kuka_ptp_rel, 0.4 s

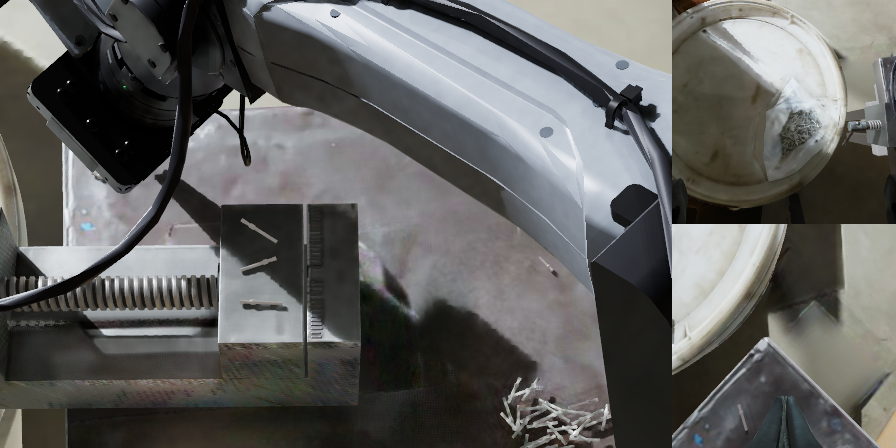R joints 45 146 128 -47 -2 -4, 420 108 32, 28 31 -91, 75 -66 1, 1. L joints 12 76 97 -83 7 11, 273 348 310, 49 -2 -87, -2 -100 1, 98. Camera -2 -1 707, 47 -1 -88, 0 -100 1

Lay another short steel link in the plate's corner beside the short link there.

R: PTP_REL {A1 -0.01, A2 0.40, A3 -1.83, A4 1.23, A5 -0.01, A6 -0.25}
R: GRIP(0.0)
